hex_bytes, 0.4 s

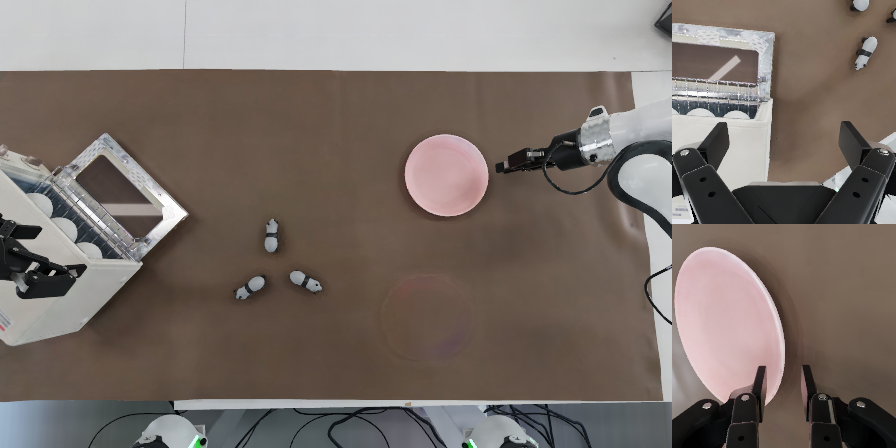R 386 818 217, -59 81 -5, 81 59 6, 30. L -404 534 17, 8 99 6, 78 -3 -62, 88. Camera 879, 0 99 11, 100 0 0

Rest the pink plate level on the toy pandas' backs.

8007F1920800800800AAD7F78067FF7F97F6800000
